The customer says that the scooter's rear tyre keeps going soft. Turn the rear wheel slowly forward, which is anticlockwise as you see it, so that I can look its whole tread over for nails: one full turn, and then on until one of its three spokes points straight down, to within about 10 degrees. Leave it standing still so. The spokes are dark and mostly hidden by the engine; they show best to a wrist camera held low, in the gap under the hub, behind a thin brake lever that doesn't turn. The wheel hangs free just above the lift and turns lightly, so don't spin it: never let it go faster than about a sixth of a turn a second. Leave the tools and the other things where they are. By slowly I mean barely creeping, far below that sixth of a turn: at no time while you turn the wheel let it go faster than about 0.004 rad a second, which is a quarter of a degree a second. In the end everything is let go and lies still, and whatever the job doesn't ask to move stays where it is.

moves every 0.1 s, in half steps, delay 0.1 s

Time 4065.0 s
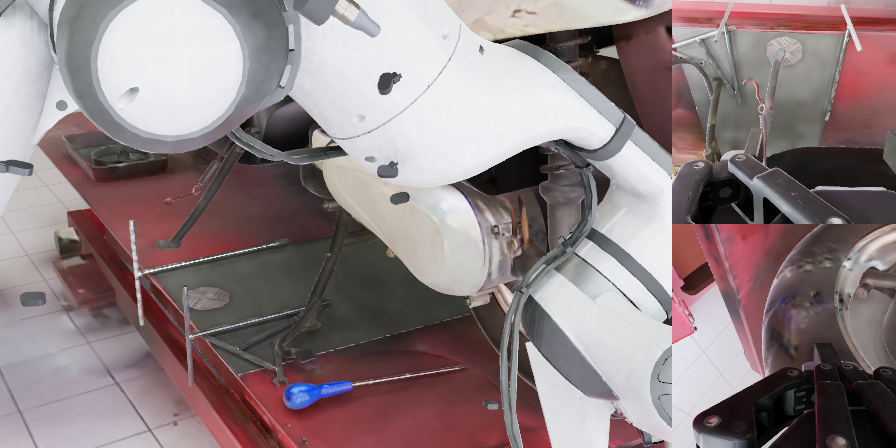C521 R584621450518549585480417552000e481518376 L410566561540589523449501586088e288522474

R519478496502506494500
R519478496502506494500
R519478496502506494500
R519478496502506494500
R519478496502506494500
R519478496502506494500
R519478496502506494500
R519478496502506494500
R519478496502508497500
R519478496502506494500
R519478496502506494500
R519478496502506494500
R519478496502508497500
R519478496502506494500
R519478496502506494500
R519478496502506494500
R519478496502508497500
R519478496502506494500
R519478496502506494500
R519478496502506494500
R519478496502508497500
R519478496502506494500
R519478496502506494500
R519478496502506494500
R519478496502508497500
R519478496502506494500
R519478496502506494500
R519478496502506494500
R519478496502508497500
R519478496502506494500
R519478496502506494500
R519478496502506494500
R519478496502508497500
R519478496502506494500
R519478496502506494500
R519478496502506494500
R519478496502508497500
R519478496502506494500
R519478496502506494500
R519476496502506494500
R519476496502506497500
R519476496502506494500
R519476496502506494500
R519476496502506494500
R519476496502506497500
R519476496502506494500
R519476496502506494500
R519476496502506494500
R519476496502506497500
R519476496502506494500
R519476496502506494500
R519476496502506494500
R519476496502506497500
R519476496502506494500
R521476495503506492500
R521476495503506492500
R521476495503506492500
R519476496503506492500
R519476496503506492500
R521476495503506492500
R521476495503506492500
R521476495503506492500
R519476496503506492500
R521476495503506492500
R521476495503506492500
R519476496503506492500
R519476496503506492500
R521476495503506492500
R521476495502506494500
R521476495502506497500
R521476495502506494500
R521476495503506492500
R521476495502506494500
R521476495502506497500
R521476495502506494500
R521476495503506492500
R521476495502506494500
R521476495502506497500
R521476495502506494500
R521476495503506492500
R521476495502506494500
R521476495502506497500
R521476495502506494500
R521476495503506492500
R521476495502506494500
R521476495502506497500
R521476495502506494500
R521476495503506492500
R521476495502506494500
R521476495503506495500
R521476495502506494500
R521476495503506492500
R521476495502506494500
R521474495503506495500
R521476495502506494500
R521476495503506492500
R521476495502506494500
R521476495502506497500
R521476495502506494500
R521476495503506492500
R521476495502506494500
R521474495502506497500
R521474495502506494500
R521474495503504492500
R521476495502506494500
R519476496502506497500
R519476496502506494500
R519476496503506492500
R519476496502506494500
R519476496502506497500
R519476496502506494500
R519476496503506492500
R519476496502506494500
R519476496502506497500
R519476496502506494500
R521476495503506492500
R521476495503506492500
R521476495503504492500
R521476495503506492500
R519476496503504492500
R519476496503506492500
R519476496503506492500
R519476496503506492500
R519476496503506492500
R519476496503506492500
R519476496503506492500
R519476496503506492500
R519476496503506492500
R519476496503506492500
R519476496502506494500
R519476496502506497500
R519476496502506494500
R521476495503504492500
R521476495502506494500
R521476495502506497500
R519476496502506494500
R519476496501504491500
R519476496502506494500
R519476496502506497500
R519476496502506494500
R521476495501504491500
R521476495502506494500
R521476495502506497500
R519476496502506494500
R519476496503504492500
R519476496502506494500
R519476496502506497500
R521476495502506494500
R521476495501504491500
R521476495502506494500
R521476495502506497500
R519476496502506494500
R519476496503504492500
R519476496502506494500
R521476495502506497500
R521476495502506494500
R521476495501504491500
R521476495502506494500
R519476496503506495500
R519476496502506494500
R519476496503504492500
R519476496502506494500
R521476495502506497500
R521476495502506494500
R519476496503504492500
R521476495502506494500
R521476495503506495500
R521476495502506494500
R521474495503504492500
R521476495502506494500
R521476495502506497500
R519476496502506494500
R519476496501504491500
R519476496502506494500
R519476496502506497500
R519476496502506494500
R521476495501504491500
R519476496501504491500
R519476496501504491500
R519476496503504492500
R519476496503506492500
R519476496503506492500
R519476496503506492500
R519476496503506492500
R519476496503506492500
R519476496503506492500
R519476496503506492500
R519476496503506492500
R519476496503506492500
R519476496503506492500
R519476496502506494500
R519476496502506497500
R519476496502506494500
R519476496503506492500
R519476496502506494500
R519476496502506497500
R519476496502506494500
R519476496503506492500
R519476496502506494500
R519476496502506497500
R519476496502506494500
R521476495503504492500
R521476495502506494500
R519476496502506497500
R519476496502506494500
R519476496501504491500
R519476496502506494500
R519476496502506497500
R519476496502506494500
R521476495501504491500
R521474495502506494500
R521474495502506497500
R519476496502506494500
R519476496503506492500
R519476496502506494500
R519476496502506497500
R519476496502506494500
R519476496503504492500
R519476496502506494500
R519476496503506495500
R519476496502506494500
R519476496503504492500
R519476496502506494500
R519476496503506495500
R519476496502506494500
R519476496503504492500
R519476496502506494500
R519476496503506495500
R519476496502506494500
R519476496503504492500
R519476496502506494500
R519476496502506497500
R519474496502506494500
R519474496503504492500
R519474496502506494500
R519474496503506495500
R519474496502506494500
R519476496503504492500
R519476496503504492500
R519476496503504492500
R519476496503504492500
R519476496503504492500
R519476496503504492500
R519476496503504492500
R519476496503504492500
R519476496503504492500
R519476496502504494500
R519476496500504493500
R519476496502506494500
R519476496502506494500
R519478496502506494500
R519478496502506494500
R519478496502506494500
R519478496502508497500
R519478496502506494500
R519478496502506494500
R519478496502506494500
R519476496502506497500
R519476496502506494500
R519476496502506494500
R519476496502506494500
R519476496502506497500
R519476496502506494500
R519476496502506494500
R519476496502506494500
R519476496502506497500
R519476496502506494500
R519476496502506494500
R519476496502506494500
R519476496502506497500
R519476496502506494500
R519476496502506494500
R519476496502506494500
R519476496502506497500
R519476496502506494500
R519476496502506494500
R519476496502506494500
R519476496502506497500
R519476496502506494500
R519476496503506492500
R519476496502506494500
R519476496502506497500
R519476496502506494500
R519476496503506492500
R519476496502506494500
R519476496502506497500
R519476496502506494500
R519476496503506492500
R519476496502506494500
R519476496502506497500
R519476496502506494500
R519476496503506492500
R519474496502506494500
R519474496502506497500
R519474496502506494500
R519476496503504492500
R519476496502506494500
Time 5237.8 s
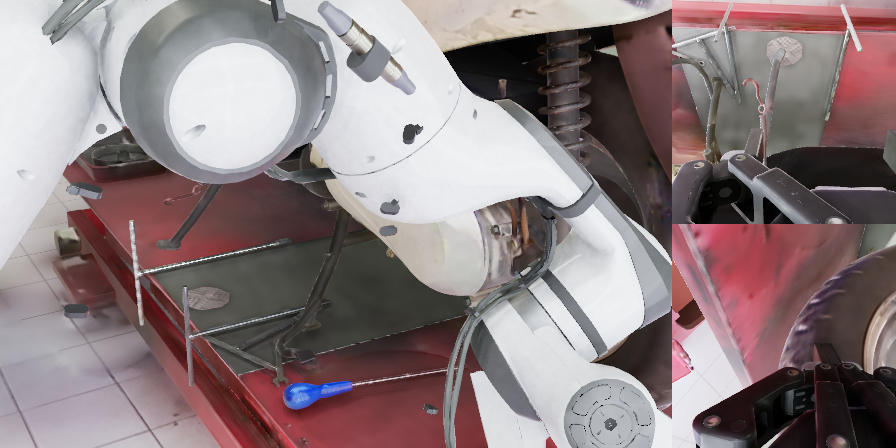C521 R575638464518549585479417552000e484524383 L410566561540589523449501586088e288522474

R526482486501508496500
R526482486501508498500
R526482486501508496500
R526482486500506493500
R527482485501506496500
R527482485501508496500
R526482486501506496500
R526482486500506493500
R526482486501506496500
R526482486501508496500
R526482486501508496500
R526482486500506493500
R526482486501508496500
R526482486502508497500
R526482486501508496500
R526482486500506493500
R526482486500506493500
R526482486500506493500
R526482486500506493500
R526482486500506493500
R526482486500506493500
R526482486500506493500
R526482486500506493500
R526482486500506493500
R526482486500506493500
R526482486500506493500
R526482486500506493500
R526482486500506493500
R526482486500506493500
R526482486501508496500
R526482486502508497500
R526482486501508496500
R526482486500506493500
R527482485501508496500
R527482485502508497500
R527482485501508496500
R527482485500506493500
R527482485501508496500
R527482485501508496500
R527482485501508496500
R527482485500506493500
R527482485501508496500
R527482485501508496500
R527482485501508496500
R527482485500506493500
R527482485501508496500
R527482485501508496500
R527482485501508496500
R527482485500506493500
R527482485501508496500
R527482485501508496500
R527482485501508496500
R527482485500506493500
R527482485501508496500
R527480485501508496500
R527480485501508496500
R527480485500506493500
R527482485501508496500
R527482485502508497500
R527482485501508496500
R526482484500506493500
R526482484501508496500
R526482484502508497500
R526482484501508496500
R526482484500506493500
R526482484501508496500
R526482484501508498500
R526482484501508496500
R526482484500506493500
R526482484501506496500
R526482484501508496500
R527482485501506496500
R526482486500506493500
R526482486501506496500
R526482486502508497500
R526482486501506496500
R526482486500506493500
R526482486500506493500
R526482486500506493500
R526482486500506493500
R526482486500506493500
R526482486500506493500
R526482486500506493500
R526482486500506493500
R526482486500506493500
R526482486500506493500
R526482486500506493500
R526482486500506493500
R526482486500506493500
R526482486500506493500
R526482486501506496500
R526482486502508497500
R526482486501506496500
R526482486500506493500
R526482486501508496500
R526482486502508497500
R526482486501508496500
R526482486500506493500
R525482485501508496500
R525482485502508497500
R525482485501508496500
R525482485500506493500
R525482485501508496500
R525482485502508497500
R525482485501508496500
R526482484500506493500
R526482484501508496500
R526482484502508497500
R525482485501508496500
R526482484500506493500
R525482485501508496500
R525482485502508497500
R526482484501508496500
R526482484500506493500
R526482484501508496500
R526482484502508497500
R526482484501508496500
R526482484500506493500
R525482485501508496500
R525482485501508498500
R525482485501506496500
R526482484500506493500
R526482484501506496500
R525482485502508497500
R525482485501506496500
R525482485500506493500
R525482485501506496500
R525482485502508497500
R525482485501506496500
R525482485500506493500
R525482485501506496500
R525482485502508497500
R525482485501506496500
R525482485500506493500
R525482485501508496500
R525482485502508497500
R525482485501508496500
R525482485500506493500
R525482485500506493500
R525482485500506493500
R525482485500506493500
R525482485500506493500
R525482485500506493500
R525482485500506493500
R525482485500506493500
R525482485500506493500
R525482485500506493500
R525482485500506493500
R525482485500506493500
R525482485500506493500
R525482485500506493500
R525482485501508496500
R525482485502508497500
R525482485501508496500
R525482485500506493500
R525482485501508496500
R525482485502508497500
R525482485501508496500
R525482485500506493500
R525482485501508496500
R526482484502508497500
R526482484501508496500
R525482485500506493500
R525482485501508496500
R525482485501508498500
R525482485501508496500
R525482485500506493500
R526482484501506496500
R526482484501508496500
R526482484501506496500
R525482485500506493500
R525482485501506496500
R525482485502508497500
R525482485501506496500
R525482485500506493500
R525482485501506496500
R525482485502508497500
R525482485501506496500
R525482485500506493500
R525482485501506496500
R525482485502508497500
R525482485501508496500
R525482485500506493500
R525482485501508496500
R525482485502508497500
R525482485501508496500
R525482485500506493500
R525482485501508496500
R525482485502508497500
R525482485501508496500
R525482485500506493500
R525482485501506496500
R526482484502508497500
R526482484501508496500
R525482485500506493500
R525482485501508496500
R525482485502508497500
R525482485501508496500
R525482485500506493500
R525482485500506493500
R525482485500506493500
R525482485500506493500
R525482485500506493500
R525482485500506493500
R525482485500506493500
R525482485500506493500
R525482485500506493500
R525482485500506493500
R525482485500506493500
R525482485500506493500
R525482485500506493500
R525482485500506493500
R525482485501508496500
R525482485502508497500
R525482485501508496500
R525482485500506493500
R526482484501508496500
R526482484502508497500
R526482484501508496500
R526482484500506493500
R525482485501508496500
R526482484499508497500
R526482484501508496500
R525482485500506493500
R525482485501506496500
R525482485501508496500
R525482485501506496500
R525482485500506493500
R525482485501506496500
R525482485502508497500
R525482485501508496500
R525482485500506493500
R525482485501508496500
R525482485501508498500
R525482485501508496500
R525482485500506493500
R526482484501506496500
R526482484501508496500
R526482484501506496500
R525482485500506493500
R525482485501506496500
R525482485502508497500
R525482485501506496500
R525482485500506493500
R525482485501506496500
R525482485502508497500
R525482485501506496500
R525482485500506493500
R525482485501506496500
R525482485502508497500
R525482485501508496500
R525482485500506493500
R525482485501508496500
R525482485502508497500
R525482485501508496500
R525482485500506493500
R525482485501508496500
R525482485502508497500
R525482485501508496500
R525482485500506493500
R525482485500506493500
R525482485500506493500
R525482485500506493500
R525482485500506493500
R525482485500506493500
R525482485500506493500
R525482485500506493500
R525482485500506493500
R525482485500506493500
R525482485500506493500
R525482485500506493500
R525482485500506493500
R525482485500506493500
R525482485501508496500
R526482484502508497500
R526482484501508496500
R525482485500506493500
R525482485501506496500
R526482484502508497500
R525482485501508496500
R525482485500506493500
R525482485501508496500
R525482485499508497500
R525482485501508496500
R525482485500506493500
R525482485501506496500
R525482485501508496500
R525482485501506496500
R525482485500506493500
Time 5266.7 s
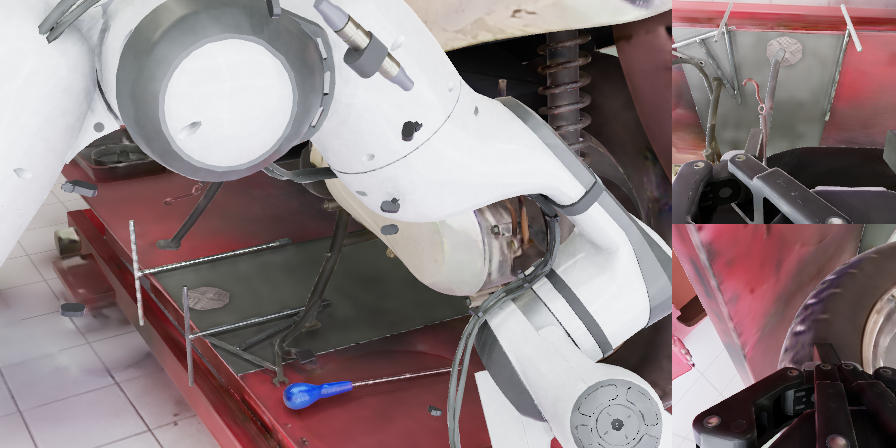C521 R576637463518549585479417552000e484523382 L410566561540589523449501586088e288522474

R525482485501508496500
R525482485501508496500
R525482485501508496500
R525482485500506493500
R526482484501508496500
R526482484501508496500
R526482484501508496500
R526482484500506493500
R526480484501508496500
R526480484502508497500
R526480484501508496500
R526482484500506493500
R525482485501506496500
R525482485499508497500
R525482485501506496500
R525482485500506493500
R525482485501506496500
R525482485501508498500
R525482485501508496500
R525482485500506493500
R525482485501506496500
R525482485501508496500
R525482485501506496500
R525482485500506493500
R525482485501506496500
R525482485501508496500
R525482485501506496500
R525482485500506493500
R525482485501506496500
R525482485502508497500
R525482485501506496500
R525482485500506493500
R525482485500506493500
R525482485500506493500
R525482485500506493500
R525482485500506493500
R525482485500506493500
R525482485500506493500
R525482485500506493500
R525482485500506493500
R525482485500506493500
R525482485500506493500
R525482485500506493500
R525482485500506493500
R525482485500506493500
R525482485501506496500
R525482485502508497500
R525482485501506496500
R525482485500506493500
R525482485501506496500
R525482485502508497500
R525482485501506496500
R525482485500506493500
R525482485501508496500
R525482485502508497500
R525482485501508496500
R525482485500506493500
R525482485501508496500
R525482485502508497500
R525482485501508496500
R525482485500506493500
R525482485501508496500
R525482485502508497500
R525482485501508496500
R525482485500506493500
R525480485501508496500
R525480485502508497500
R525480485501508496500
R525480485500506493500
R525480485501508496500
R525480485502508497500
R525480485501508496500
R525480485500506493500
R525480485501508496500
R525480485502508497500
R525480485501508496500
R525480485500506493500
R525480485501508496500
R525480485502508497500
R525480485501508496500
R526480484500506493500
R526480484501506496500
R525480485502508497500
R525480485501508496500
R525480485502506494500
R525482485501508496500
R525482485501508498500
R525482485501508496500
R525482485502506494500
R525482485501506496500
R525480485502508497500
R525480485501508496500
R525482485500506493500
R525482485500506493500
R525482485500506493500
R525482485500506493500
R525482485500506493500
R525482485500506493500
R525482485500506493500
R525482485500506493500
R525482485500506493500
R525482485500506493500
R525482485500506493500
R525482485500506493500
R525482485500506493500
R525482485500506493500
R525482485501508496500
R525482485502508497500
R525480485501508496500
R525480485500506493500
R525480485501508496500
R525480485502508497500
R525480485501508496500
R525480485500506493500
R525480485501508496500
R525480485502508497500
R525480485501508496500
R525480485500506493500
R525480485501508496500
R525480485502508497500
R525480485501508496500
R525480485500506493500
R525480485501508496500
R525480485502508497500
R525480485501508496500
R525480485500506493500
R525480485501508496500
R525480485502508497500
R525480485501508496500
R525480485500506493500
R525480485501508496500
R525480485502508497500
R525480485501506496500
R525480485500506493500
R525480485501508496500
R525480485502508497500
R525480485501508496500
R525480485502506494500
R525480485501508496500
R525480485501508498500
R525480485501508496500
R525480485500506493500
R525480485501506496500
R525480485502508497500
R525480485501506496500
R525480485500506493500
R525480485501506496500
R525480485502508497500
R525480485501508496500
R525480485502506494500
R525480485501508496500
R525480485502508497500
R525480485501508496500
R525480485502506494500
R525480485502506494500
R525480485502506494500
R525480485502506494500
R523480487500506493500
R523482487500506493500
R523482487500506493500
R523482487500506493500
R523482487500506493500
R523482487500506493500
R523482487500506493500
R523482487500506493500
R523482487500506493500
R523482487500506493500
R523482487501508496500
R523482487502508497500
R523482487501508496500
R523480487500506493500
R523480487501508496500
R523480487502508497500
R523480487501508496500
R525480485500506493500
R525480485501508496500
R525480485502508497500
R525480485501508496500
R525480485500506493500
R525480485501508496500
R525480485501508498500
R525480485501508496500
R525480485500506493500
R525480485501506496500
R525480485501508496500
R525480485501506496500
R523480487500506493500
R523480487501506496500
R523480487502508497500
R523480487501506496500
R523480487500506493500
R523480487501506496500
R523480487502508497500
R523480487501508496500
R523480487500506493500
R523480487501508496500
R523480487502508497500
R523480487501508496500
R523480487500506493500
R523480487501508496500
R523480487502508497500
R525480485501508496500
R525480485500506493500
R525480485501508496500
R525480485502508497500
R525480485501508496500
R525480485500506493500
R525480485501508496500
R525480485502508497500
R525480485501508496500
R525480485500506493500
R525480485501508496500
R525480485502508497500
R525480485501508496500
R525480485500506493500
R525480485500506493500
R525480485500506493500
R525480485502506494500
R525480485502506494500
R525480485502506494500
R525480485500506493500
R523480487500506493500
R523480487500506493500
R523480487500506493500
R523480487500506493500
R523480487500506493500
R523480487500506493500
R523480487500506493500
R523480487501508496500
R523480487502508497500
R523480487501508496500
R525480485500506493500
R525480485501508496500
R525480485502508497500
R525480485501508496500
R525480485500506493500
R525480485501508496500
R525480485502508497500
R525480485501508496500
R525480485500506493500
R525480485501508496500
R525480485502508497500
R525480485501508496500
R525480485500506493500
R525480485501508496500
R525480485502508497500
R525480485501508496500
R525480485500506493500
R525480485501508496500
R525480485502508497500
R525480485501508496500
R525480485500506493500
R525480485501508496500
R525480485502508497500
R525480485501508496500
R525480485500506493500
R525480485501508496500
R525480485502508497500
R525480485501508496500
R525480485500506493500
R525480485501508496500
R525480485502508497500
R525480485501508496500
R525480485500506493500
R525480485501508496500
R525480485502508497500
R525480485501508496500
R525480485500506493500
R525480485501508496500
R525480485502508497500
R525478485501508496500
R525478485500506493500
R525478485501508496500
R525480485502508497500
R525480485501508496500
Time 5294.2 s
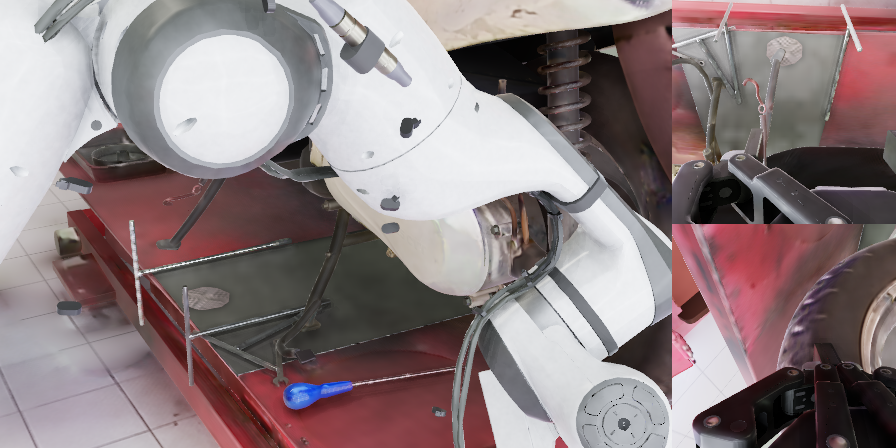C521 R577636462518549585479417552000e484523382 L410566561540589523449501586088e288522474

R525480485502506494500
R525480485502506494500
R525480485502506494500
R525480485500506493500
R525480485500506493500
R525480485500506493500
R525480485500506493500
R525480485500506493500
R525480485500506493500
R523480487500506493500
R523480487501506496500
R523480487501506496500
R523480487501506496500
R523480487501506496500
R523480487501508496500
R523480487501508498500
R523480487501508496500
R523480487502506494500
R523480487501508496500
R523480487502508497500
R523480487501508496500
R523480487502506494500
R523480487501508496500
R523480487502508497500
R523480487501508496500
R523480487502506494500
R523480487501508496500
R523480487502508497500
R523480487501508496500
R523480487502506494500
R523480487501508496500
R523480487502508497500
R523480487501508496500
R523480487502506494500
R523480487501508496500
R523480487502508497500
R525480485501508496500
R525480485502506494500
R525480485501508496500
R525480485502508497500
R525480485501508496500
R525480485502506494500
R525480485501508496500
R525480485502508497500
R525480485501508496500
R525480485502506494500
R525480485501508496500
R525480485502508497500
R525480485501508496500
R525480485502506494500
R525480485501508496500
R525480485502508497500
R525480485501508496500
R525480485500506493500
R525480485501508496500
R525480485502508497500
R525480485501508496500
R525480485500506493500
R525480485501508496500
R525480485502508497500
R525480485501508496500
R525478485500506493500
R525478485500506493500
R525480485502506494500
R525480485502506494500
R525480485502506494500
R523480487502506494500
R523480487502506494500
R523480487502506494500
R523480487502506494500
R523480487502506494500
R523480487502506494500
R523480487502506494500
R523480487502506494500
R523480487502506494500
R523480487501508496500
R523480487501508498500
R523480487501508496500
R523480487500506493500
R523480487501506496500
R523480487502508497500
R523480487501506496500
R523480487500506493500
R523480487501506496500
R523480487502508497500
R523480487501506496500
R523480487500506493500
R523480487501506496500
R523480487502508497500
R523480487501506496500
R523480487500506493500
R523480487501506496500
R523480487502508497500
R523480487501508496500
R523480487502506494500
R523480487501508496500
R523480487502508497500
R523480487501508496500
R525480485502506494500
R525480485501508496500
R525480485502508497500
R525480485501508496500
R525480485500506493500
R525480485501508496500
R525480485502508497500
R525480485501508496500
R525478485500506493500
R525480485501508496500
R525480485502508497500
R525480485501508496500
R525480485502506494500
R525480485501508496500
R525480485502508497500
R525480485501508496500
R525480485502506494500
R525478485501508496500
R525478485502508497500
R525478485501508496500
R525478485502506494500
R525480485501508496500
R523480487502508497500
R523480487501506496500
R525480485502506494500
R525480485502506494500
R523480487502506494500
R523480487502506494500
R523480487500506493500
R523480487500506493500
R523480487500506493500
R523480487500506493500
R523480487500506493500
R523480487500506493500
R523480487500506493500
R523480487500506493500
R523480487500506493500
R523480487500506493500
R523480487501508496500
R523480487501508498500
R523480487501508496500
R523480487500506493500
R523480487501506496500
R523480487501508496500
R523480487501506496500
R523480487500506493500
R523480487501506496500
R523480487502508497500
R523480487501506496500
R523480487500506493500
R523480487501506496500
R523480487502508497500
R523480487501506496500
R523480487500506493500
R523480487501506496500
R523480487502508497500
R523480487501506496500
R523480487500506493500
R523480487501506496500
R523480487502508497500
R523480487501506496500
R523480487502506494500
R523480487501506496500
R523480487502508497500
R523480487501506496500
R523478487502506494500
R523478487501506496500
R523480487502508497500
R523480487501508496500
R523480487502506494500
R523480487501508496500
R523480487502508497500
R523480487501508496500
R523480487502506494500
R523478487501508496500
R525478485502508497500
R525478485501508496500
R525478485502506494500
R525478485501508496500
R523480487502508497500
R523480487501508496500
R523478487502506494500
R523478487501508496500
R523478487502508497500
R525478485501508496500
R523478487502506494500
R525478485502506494500
R523478487502506494500
R523478487502506494500
R523478487502506494500
R523478487502506494500
R523478487502506494500
R523478487502506494500
R523478487502506494500
R523478487502506494500
R523478487502506494500
R523480487502506494500
R523480487502506494500
R523478487502506494500
R523478487501508496500
R523478487502508497500
R523478487501508496500
R523478487502506494500
R525478485501506496500
R525478485502508497500
R523478487501508496500
R523480487502506494500
R523480487501508496500
R523480487501508498500
R523480487501508496500
R523480487502506494500
R523480487501506496500
R523480487502508497500
R523480487501506496500
R523480487502506494500
R523480487501506496500
R523480487502508497500
R523480487501506496500
R523480487502506494500
R523480487501506496500
R523480487502508497500
R523480487501506496500
R523480487502506494500
R523480487501506496500
R523480487502508497500
R523480487501506496500
R523478487502506494500
R523478487501506496500
R523480487502508497500
R523480487501506496500
R523480487502506494500
R523480487501506496500
R523480487502508497500
R523480487501508496500
R523480487502506494500
R523480487501508496500
R523480487502508497500
R523480487501506496500
R523478487502506494500
R523478487501508496500
R523480487502508497500
R523480487501508496500
R523478487502506494500
R525478485501508496500
R525478485502508497500
R525478485501508496500
R525478485502506494500
R523478487502506494500
R523480487502506494500
R523480487502506494500
R523480487502506494500
R523480487502506494500
R523480487502506494500
R523480487502506494500
R523480487502506494500
R523480487502506494500
R523480487502506494500
R523480487502506494500
R523480487502506494500
R523480487502506494500
R523480487501506496500
R523480487502508497500
R523480487501506496500
R523478487502506494500
R523478487501506496500
R523480487502508497500
R523480487501508496500
R523480487502506494500
R523480487501508496500
R523480487502508497500
R523480487501508496500
R523480487502506494500
R523478487501508496500
R523478487502508497500
R523478487501508496500
R525478485502506494500
R523478487501508496500
R523478487502508497500
R525478485501508496500
R525478485502506494500
R525478485501508496500
R523478487502508497500
R523478487501508496500
R523478487502506494500
R523478487501508496500
R523478487501508498500
R523478487501508496500
R525478485502506494500
